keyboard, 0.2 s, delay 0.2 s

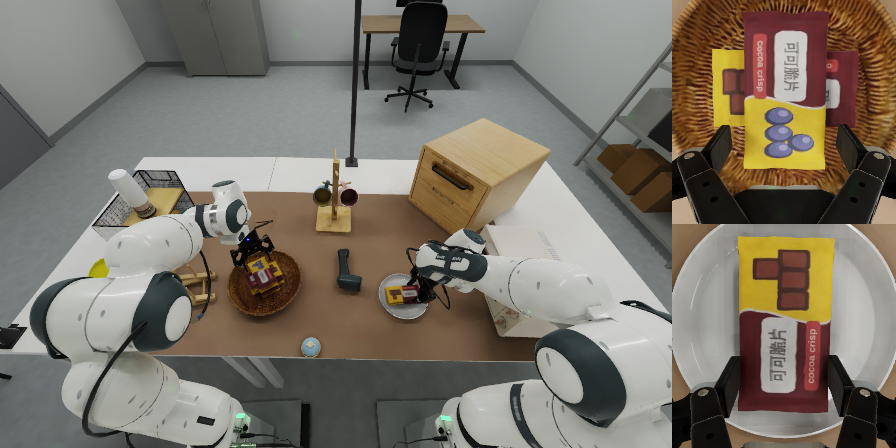R 279 941 469, -33 94 -4, -10 0 99, 66. L -299 872 547, 14 96 -26, -84 -2 -54, 87. Camera 964, -1 76 65, 100 1 0

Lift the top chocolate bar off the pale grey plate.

R> r3 x40 L> r9 w2
